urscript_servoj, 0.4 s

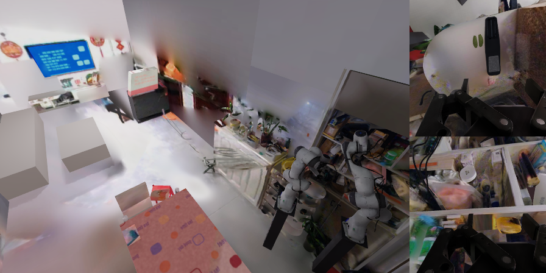R joints -28 -57 37 -108 10 89 38, 317 -110 634, 48 -33 -81, 55 83 -1, 77. L joints -24 -18 -9 -160 2 143 8, 324 115 152, 4 4 -100, 68 73 6, 88. Camera -1488 495 1805, 70 38 -61, 48 -88 0
servoj([-0.4822, -0.9960, 0.6496, -1.8841, 0.1677, 1.5492, 0.6692]) # right
rq_move(32) # right
servoj([-0.4192, -0.3144, -0.1490, -2.7905, 0.0332, 2.5020, 0.1367]) # left
rq_move(0) # left

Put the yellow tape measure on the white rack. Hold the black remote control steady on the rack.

servoj([-0.6997, -0.8555, 0.8002, -1.6195, 0.1564, 1.4609, 0.8030]) # right
rq_move(31) # right
servoj([-0.4199, -0.2323, -0.1586, -2.7766, 0.0350, 2.5624, 0.1242]) # left
